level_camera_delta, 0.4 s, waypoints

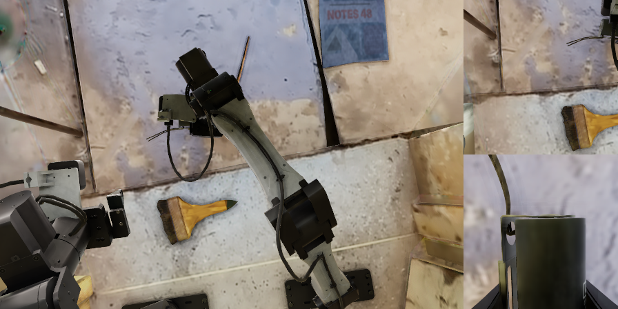R -77 892 171, -26 96 -3, 1 3 100, 44. L -236 643 -7, -6 87 49, 99 0 13, 98. Camera 963, -1 99 10, 100 1 0

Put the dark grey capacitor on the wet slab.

R471561506501479508456 L500500500
